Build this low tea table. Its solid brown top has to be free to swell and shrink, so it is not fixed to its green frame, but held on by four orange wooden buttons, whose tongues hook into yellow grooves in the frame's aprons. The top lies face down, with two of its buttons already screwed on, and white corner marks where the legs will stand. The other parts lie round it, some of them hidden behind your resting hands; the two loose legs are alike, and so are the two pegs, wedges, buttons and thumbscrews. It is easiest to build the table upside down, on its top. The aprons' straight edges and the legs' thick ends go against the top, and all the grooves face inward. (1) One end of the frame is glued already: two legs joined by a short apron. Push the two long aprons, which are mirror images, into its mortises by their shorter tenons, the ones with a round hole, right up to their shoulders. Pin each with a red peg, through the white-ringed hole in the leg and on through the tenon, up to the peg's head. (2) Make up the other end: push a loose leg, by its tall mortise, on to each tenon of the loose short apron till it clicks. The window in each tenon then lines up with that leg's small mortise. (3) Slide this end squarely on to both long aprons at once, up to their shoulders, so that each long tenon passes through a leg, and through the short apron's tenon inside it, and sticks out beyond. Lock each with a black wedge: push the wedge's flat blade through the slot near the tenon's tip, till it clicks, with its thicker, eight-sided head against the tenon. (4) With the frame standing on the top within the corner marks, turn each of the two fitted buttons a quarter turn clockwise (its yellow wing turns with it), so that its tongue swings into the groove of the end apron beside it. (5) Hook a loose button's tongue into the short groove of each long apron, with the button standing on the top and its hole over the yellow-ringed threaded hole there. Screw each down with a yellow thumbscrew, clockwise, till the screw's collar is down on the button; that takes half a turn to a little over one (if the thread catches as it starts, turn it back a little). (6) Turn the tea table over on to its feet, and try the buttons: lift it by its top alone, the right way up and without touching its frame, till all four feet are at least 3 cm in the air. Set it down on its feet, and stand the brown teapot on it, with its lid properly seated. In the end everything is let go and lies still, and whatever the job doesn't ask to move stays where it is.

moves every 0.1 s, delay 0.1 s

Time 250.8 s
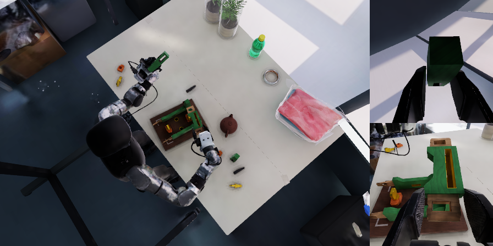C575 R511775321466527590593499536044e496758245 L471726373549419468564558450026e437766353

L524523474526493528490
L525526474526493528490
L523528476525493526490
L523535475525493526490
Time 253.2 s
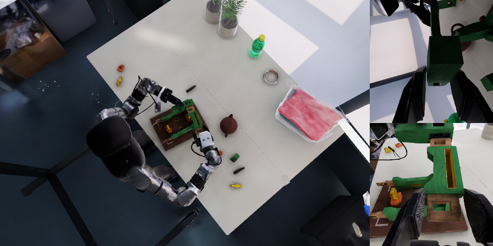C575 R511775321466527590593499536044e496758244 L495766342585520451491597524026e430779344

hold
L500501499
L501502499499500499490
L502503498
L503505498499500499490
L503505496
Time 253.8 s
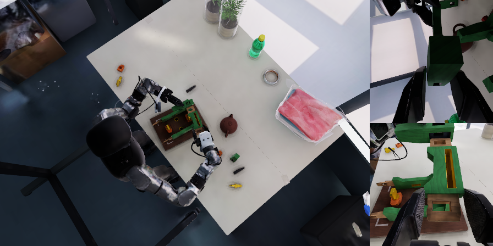C575 R511775321466527590593500536044e496758245 L495766342585518451493597524026e431779343

L502505495
L502504494
L502504493
L503505492e497503498
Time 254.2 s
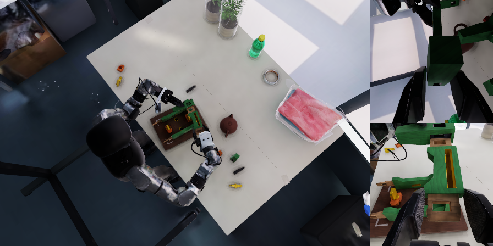C575 R511775321466527590594499535044e496758244 L496766341586517451494597523026e431780342

L503505491e496503498
L503505490
L502504492
L501503493
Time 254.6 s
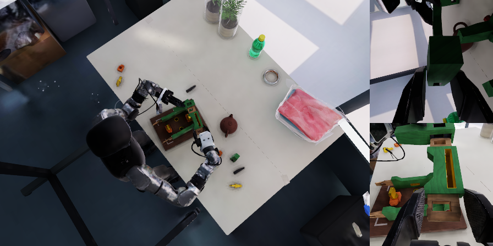C575 R511775321467527590594500534044e496758244 L496767341587517453492597522026e430781342

R498499501 L500503493
R498499501 L500503492
R498499501 L500503492
R498499501 L500503492
R498499501 L501503493
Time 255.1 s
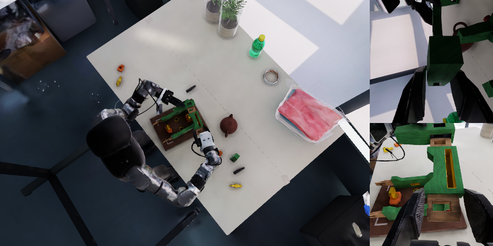C575 R511775320467528590594500534044e496758244 L496767341587517453492597522026e430780342

R498499501 L499502495
R498499501 L498501498
R498499501 L498501499
R499499501 L498500501
L498500503
L498500503
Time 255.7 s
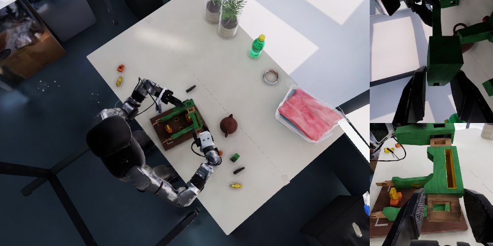C575 R511775321466527590594499535044e496759244 L496767341585518451493597523026e430780343

L499500502
hold
hold
hold
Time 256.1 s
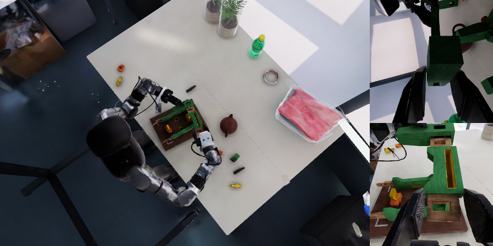C575 R511775321466526590593499536044e496759245 L495767342585518451493597523026e429779344

L500500498
L501501497
L501501495
L502502494
L502503494
L502503493
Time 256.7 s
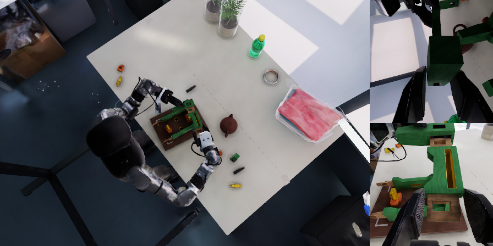C575 R511775321466527590594499535044e496759245 L496767341585518451493597523026e430780343

L502503493
L502502493
L502502495
L501501496e497500502
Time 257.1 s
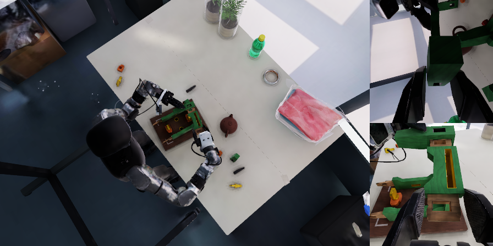C575 R511775321466527590593499536044e496758245 L496768339585518451493597523026e430780342

L501501497e497500502
L501500498
L501500498
hold
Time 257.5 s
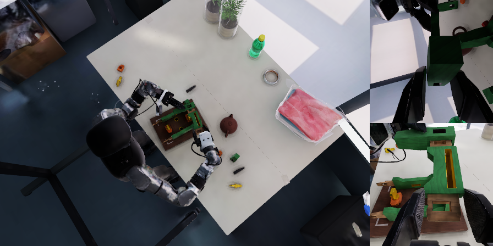C575 R511775321466527590593499536044e496758245 L496768339585518451493597523026e429781342

hold
hold
hold
hold
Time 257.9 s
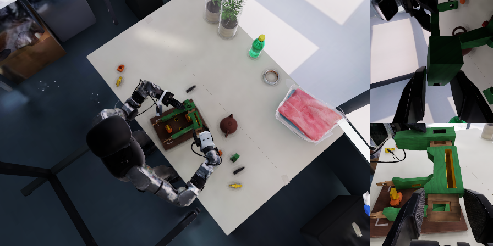C575 R511775321466527590593499536044e496758245 L497768339585518451493597523026e429781342

L501501496
L503502492501501500490
R499500502 L504503489
R498499503 L504503489
R498499503 L502503491
